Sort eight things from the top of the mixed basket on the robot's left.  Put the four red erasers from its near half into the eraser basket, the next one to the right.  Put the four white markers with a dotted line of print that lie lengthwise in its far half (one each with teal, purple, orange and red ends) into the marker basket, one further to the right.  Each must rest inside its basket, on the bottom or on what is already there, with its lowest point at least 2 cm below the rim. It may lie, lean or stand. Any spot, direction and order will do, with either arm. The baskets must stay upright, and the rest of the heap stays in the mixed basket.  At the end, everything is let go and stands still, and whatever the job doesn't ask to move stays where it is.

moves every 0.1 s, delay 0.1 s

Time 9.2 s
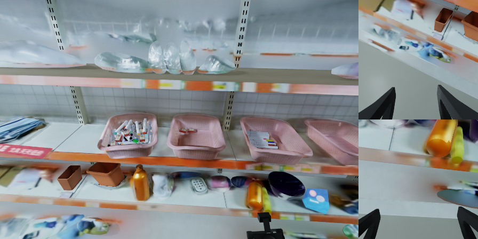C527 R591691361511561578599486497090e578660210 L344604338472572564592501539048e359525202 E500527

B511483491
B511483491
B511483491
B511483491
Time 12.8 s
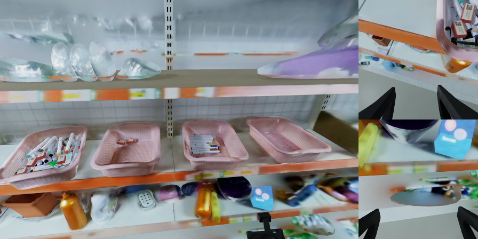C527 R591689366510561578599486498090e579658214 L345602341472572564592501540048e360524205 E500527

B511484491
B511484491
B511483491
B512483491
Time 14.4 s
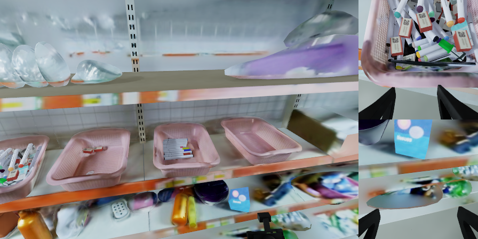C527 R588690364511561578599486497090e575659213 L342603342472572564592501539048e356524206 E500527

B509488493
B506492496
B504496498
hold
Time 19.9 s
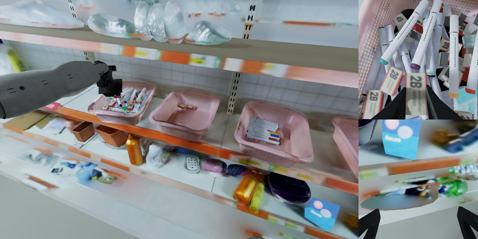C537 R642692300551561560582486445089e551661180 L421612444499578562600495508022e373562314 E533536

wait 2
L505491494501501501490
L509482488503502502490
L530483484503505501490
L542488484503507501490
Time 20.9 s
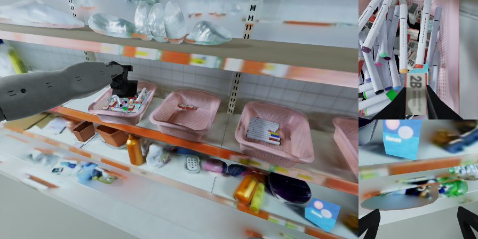C537 R642692300551561560582486445089e551661180 L445608434505576565600498494022e374563315 E533536

L569497484501511499490
L567496485502511500490
L568496484502511499490
L569497483501510499490
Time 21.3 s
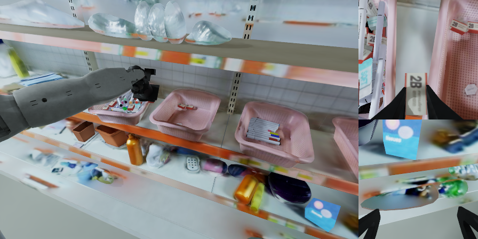C537 R642692300551561560582486445089e551661180 L470608427514575564598499480022e382572321 E533536

L569497484501510499490
L570496484502511499490
L568501488500510500490
L565507494499509500490
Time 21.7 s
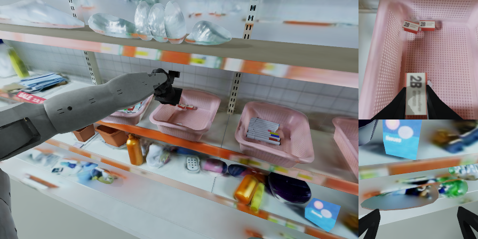C537 R642692300551561560582486445089e551661180 L496608420522574563594500467022e394583328 E533536

L553517510496506500490
L539525522494502501490e543506522
L524528530493499502490e537497520
L516524536493498503490e537494520
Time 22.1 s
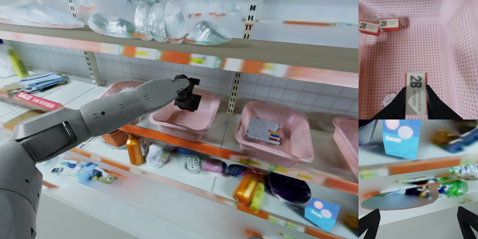C537 R642692300551561560582486445089e551661180 L514619423524579556592500460022e410591335 E533536

L514519541494497502490
L517519537494498501490
L516520522495499501490
L512522512496500501490e518491509
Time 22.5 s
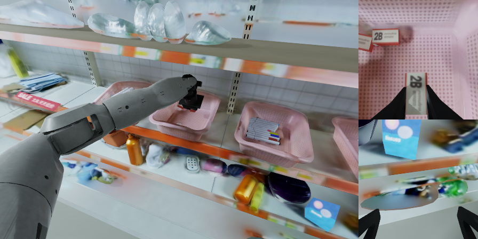C537 R642692300551561560582486445089e551661180 L518628438519585550593500464022e423590341 E533536

L508518503e505486506
L501507505
L497497506501499499514
L497497503501499499513
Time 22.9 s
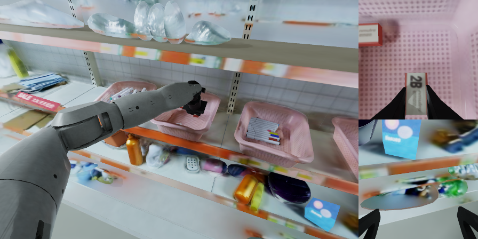C537 R642692300551561560582486445089e551661180 L521636438519586547593500462023e428589343 E533536

L499498501500499499511
hold
hold
hold
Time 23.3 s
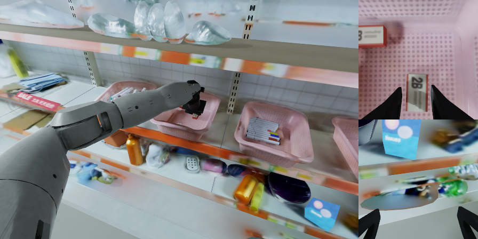C537 R642692300551561560582486445089e551661180 L521635439519586547593500463033e427588343 E533536

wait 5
L499488499
L499477497501500500500
L493466483506501499500
L489460470509503497500e454474491
L480458459512503495500e439470483
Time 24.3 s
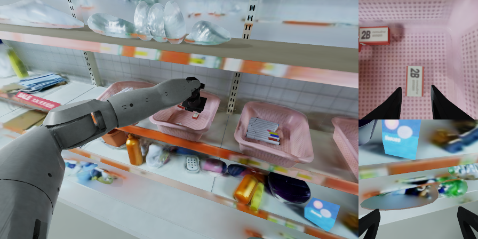C537 R642692300551561560582486445089e551661180 L521627434521584551593500462033e422586342 E533536

L470455457514502496500
L454457460512499496500e432472469
L439466463509496498500e431470463
L423479477504492500500e436470461
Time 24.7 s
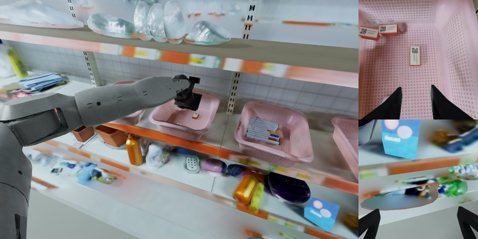C537 R642692300551561560582486445089e551661180 L512613421527575561592499460033e402577335 E533536

L410488488501489502500e439470459
L403494495499487503512e444471458
L401497499498486503512e450471458
L402498501497486503507e455472459
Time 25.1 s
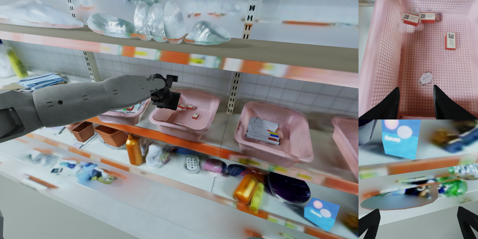C537 R642692300551561560582486445089e551661180 L487610418520574564595500470041e385569325 E533536

L406497502497486503500e461472461
L414496503497488502500e468475465
L421490507498489501500e474477469
L438501512498491502500
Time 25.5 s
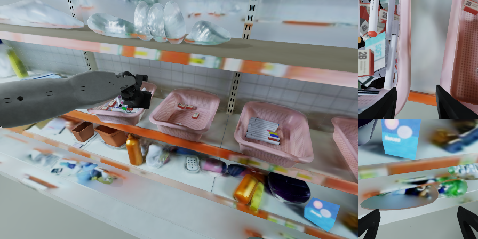C537 R642692300551561560582486445089e551661180 L456609419508577563599502486045e372561313 E533536

L449519513496492502500e493492491
L474522513497496501500
L493517514
L502508510
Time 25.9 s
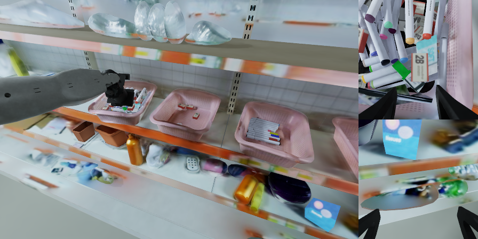C537 R642692300551561560582486445089e551661180 L438614425501579562600503495045e369558309 E533536

L505504503
L502500500
hold
hold
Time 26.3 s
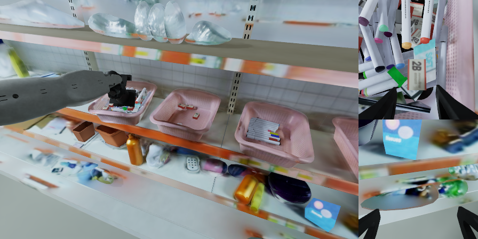C537 R642692300551561560582486445089e551661180 L440615427501579562600502495045e370560311 E533536

L501505506500501502500
L501510512500501504500
L502513512
L505514509499500501500
L502515505
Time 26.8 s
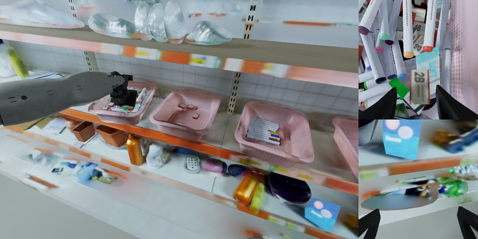C537 R642692300551561560582486445089e551661180 L439617431499578562600506494045e372562313 E533536

L500513504
L499509501500500501460
L500504501500500500460
L501501500500500500471
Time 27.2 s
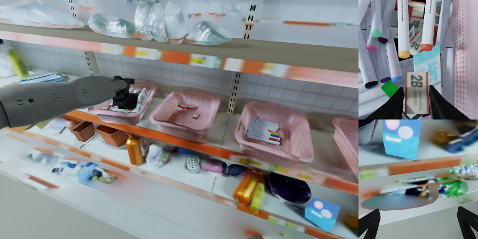C537 R642692300551561560582486445089e551661180 L439622432498579562600507494027e373564315 E533536

L501501500500500500476
L501501500500500500477
L501501500500500500477
L501495500
L501489500
L502480498
L501474497
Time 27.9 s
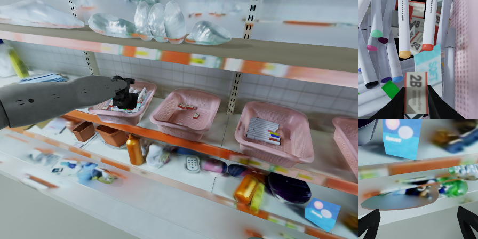C537 R642692300551561560582486445089e551661180 L439621432498579561600508494025e373563315 E533536

L503478499
L498488501
L497497500
L498499500
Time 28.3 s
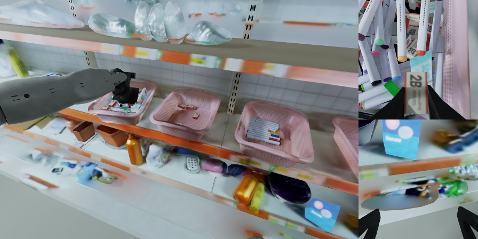C537 R642692300551561560582486445089e551661179 L442614431499578562600506493025e373562314 E533536

L498498500
L498499500
L498499499
L498499499
L498499500
L497499500
L498499500
L498499500
L498499500
L498498500
L498499500
L498499500
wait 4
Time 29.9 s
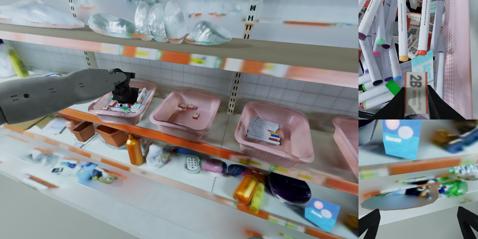C537 R642692300551561560582486445089e551661180 L441614431499578562600507493025e373562314 E533536

hold
L506490494502501498490
L510481489504502497490
L532483489503506497490
L551490493502509498490
L569495496502511497490
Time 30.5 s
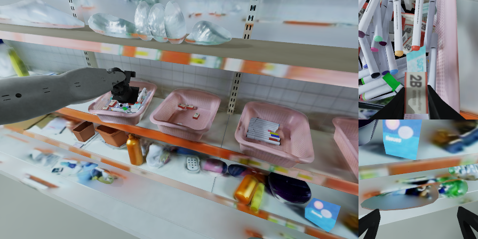C537 R642692300551561560582486445089e551661180 L445611428502577564599505490025e372561313 E533536

L580499494502513497490
L578499494502513497490
L575496495502513498490
L573497498501512498490
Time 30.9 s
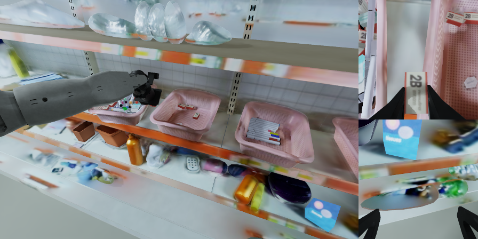C537 R642692300551561560582486445089e551661180 L473611425515575564597503475025e381568322 E533536

L574499499501512497490
L564510509499509498490
L552520518498506500490
L535528527497502500490
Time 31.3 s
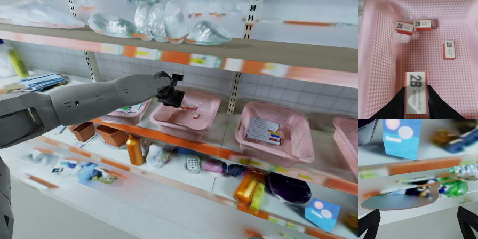C537 R642692300551561560582486445089e551661180 L498614427525575561592501462025e395576331 E533536

L525533528495500501490
L518534529495498502490
L517531530496498501490
L515526522497499500490
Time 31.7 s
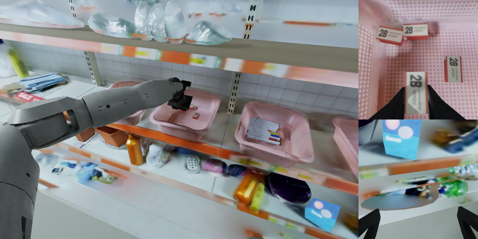C537 R642692300551561560582486445089e551661180 L505627438522579557593501463025e409583338 E533536

L512523513
L509517504
L504513501
L502506501499500500514e502496502
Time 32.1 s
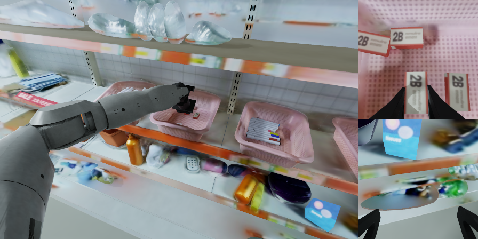C537 R642692300551561560582486445089e551661180 L510635443522581555593500463025e417586340 E533536

L501503500499500500513e502494502
L502498500500500500511
L502496501
L503497500
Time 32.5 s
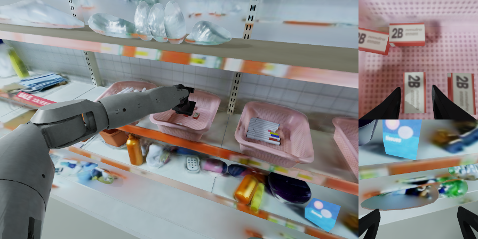C537 R642692300551561560582486445089e551661180 L509638443521581555593501463036e418585341 E533536

L502498500
L502498500
L502498500
L502498500
L502498500
L502498500
L502498500
L502498500
L502498500
L502499500
hold
L500488499
L499477497
L495465485503502498500
L491454475506503497500
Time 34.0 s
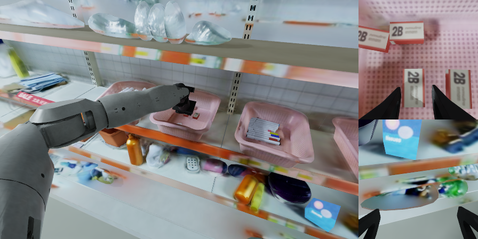C537 R642692300551561560582486445089e551661179 L510634441521581554593501463036e416584340 E533536

L479452466508502497500
L473453462509502497500
L456460469507502499500e444471470
L442469475505501500500e444470465
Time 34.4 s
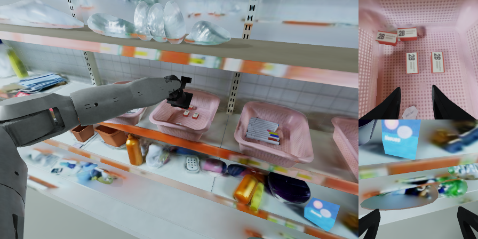C537 R642692300551561560582486445089e551661180 L504616429528574561591500459036e400577334 E533536

L427480491502499502500e448472464
L418489501500498503500e453474464
L414495507499498505500e459476465
L415498508499498505500
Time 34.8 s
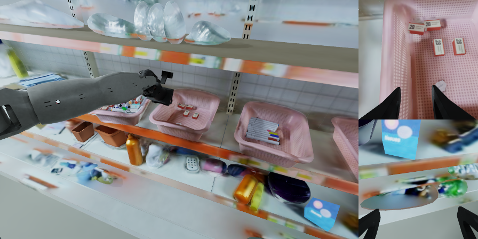C537 R642692300551561560582486445089e551661180 L481609426528573562591502458036e383568323 E533536

L421499508499497504511
L427497508499497504511
L429499508498498504506
L429500507498498504500
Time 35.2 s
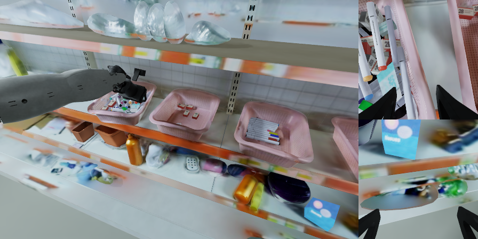C537 R642692300551561560582486445089e551661179 L451609430522575562591506460046e371561312 E533536

L428501506498498505500
L428500506498498504500
L431502509498497504500
L436506510498497504500e495486492
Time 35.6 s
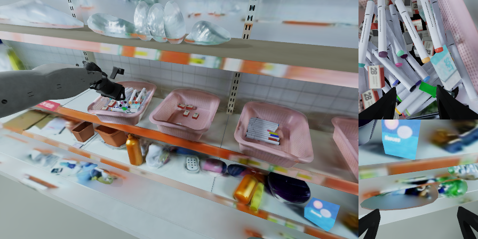C537 R642692300551561560582486445089e551661180 L425609434518578560591509460046e366557306 E533536

L461516513498499503500e502495504
L479527516497501502500e508504513
L488532517497500502500
L499531512497499502500
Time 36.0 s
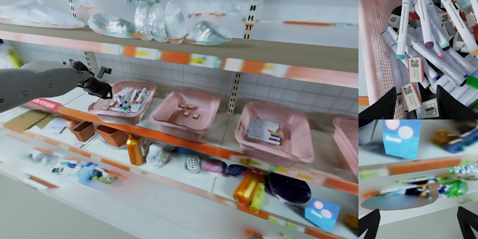C537 R642692300551561560582486445089e551661179 L410613440513579560592513463046e366556306 E533536

L509515503
L507504501
L502499500
L498497500
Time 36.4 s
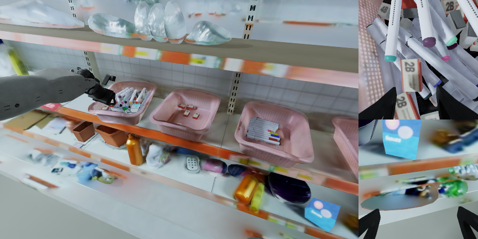C537 R642692300551561560582486445089e551661179 L412621442513581557592512462046e369559310 E533536

L498497500
L499497501
L501498501
hold
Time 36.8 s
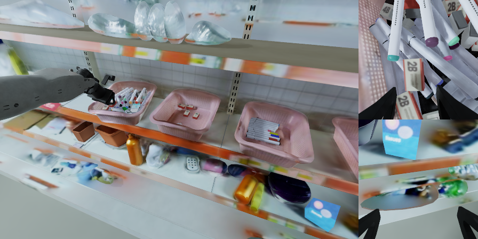C537 R642692300551561560582486445089e551661179 L411620442513581557592513462046e369559309 E533536

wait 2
L502505506
L503509511501501501500
L504513512
L508515509
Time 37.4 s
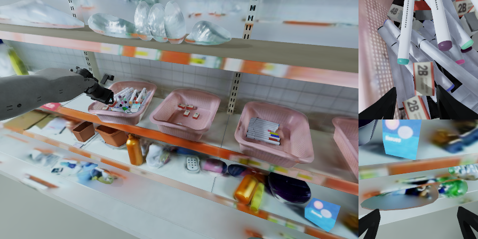C537 R642692300551561560582486445089e551661179 L409621445511580558592514463046e370560311 E533536

L506514506
L502513504
L500509502500500500460
L499506500500500500460
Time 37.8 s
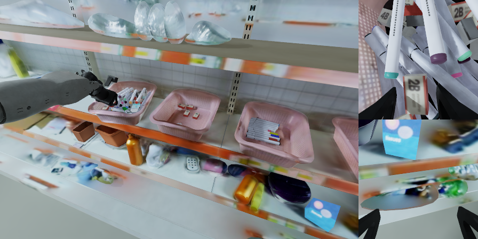C537 R642692300551561560582486445089e551661179 L412625447513580559591513462038e372563313 E533536

L499504500499500501469
L500503499499500501477
L501503499499500500478
L502502499499500500478
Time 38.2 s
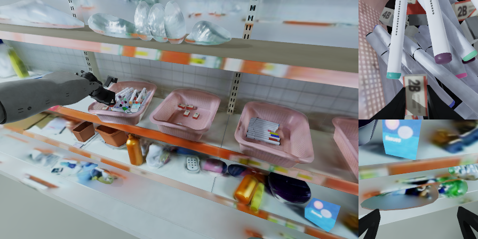C537 R642692300551561560582486445089e551661179 L412626448512580559591514462023e373563314 E533536

L502497499
L503491498
L504482497
L504476495
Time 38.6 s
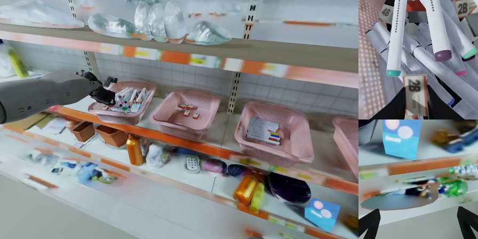C537 R642692300551561560582486445089e551661179 L412625447512581557591514462023e372563313 E533536

L502480498
L497489500
L498498500
hold
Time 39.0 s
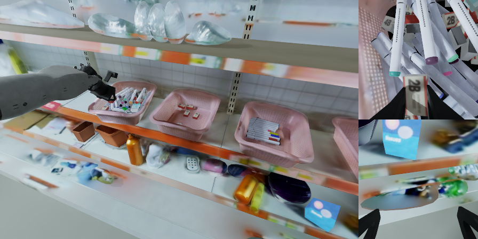C537 R642692300551561560582486445089e551661179 L414619446512580558591514461023e371561312 E533536

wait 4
L499486497502500497490
L498473494503500495490
L511466489504501495490
L526464486505501494490
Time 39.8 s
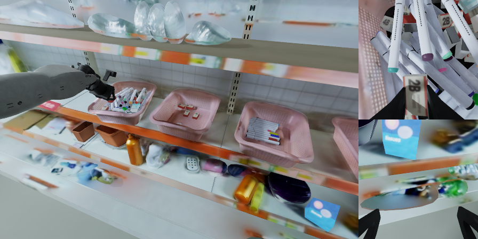C537 R642692300551561560582486445089e551661180 L414615444515580559592511462023e370560310 E533536

L551476483504502495490
L563490482502502497490
L571498482500503497490
L574499482500503497490
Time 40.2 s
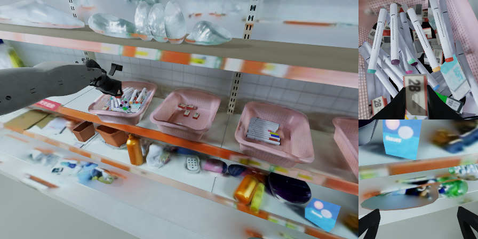C537 R642692300551561560582486445089e551661179 L430607437519576562592508463023e368557308 E533536

L572499482500502497490
L571496483501502497490
L571495484501503497490
L572496482501503497490
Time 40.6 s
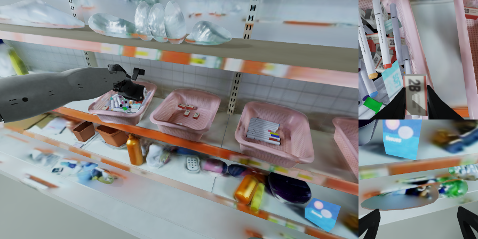C537 R642692300551561560582486445089e551661179 L456609429521576562592506462023e374562315 E533536

L572496482501503497490
L572496482501503497490
L572496482501502497490e532528525
L573496481501502496490e536529525
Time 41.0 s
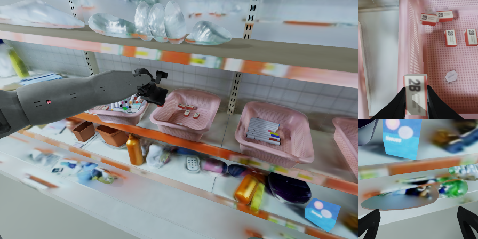C537 R642692300551561560582486445089e551661180 L482608422524575562592504460023e383569323 E533536

L572509485498501498490e543531527
L572525487494502499490e549530529
L559534499492501500490e549526527
L541535514491499502490e546519523
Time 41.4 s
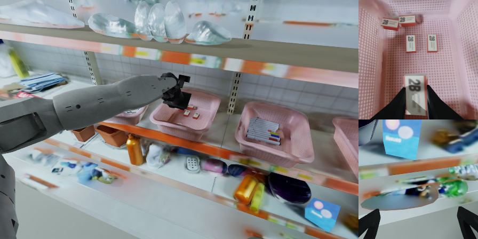C537 R642692300551561560582486445089e551661179 L505613417525576559591501460023e397579332 E533536

L523535522491498503490
L513532524491497503490
L508529517494498502490
L507524511496499501490e515497508
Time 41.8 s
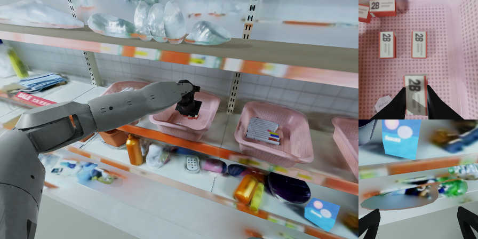C537 R642692300551561560582486445089e551661180 L513628425520584550593500463023e412586338 E533536

L506518503e506491505
L504507504
L502496505502499498514
L501498502501499499514
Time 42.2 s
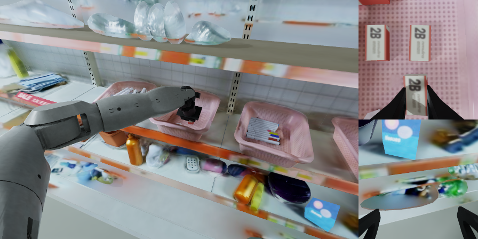C537 R642692300551561560582486445089e551661180 L514636426518586547593501463023e415585340 E533536

L501498501500500500512
L501498501
L502498500
L502498500
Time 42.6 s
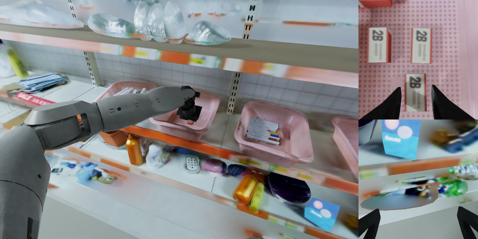C537 R642692300551561560582486445089e551661180 L514636427518586548593500463035e415585340 E533536

L502498500
L502498500
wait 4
L499489499
L499479497
